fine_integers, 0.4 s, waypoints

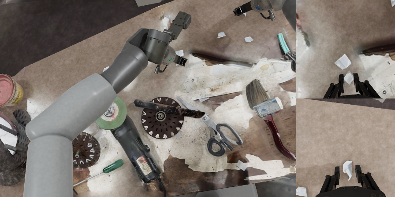R 651 -270 22, 45 13 -88, 27 -96 0, 32. L 523 -20 14, 22 -17 -96, -58 -81 1, 20. Camera 158 -47 850, 29 17 -94, -16 -96 -22
65139,-27038,2152,-29530,-4099,-7378,3242,52296,-1967,1388,28736,-9199,4057,1987

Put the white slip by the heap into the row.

65064,-27048,1175,-29573,-4054,-7340,3184,52408,-1868,1476,28766,-9330,4120,3291
